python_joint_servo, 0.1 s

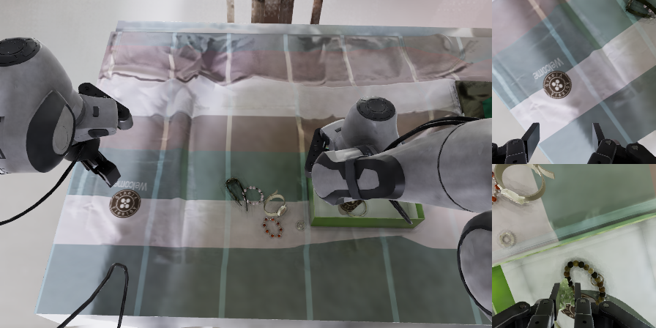R joints -6 15 13 -138 -6 152 -61, 487 -226 65, -1 1 -100, 96 -29 -1, 19. L joints 6 -19 -6 -144 -2 125 36, 426 308 256, 0 0 -100, -58 -81 0, 63. Camera 69 -7 964, 48 1 -88, 3 -100 0
right.servo_j([-0.099, 0.261, 0.235, -2.409, -0.106, 2.645, -1.059])
right.gripper.move(0.019)
left.servo_j([0.103, -0.333, -0.100, -2.510, -0.034, 2.178, 0.637])
left.gripper.move(0.063)

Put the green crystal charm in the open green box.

right.servo_j([-0.093, 0.335, 0.213, -2.360, -0.160, 2.674, -1.068])
right.gripper.move(0.000)
left.gripper.move(0.062)
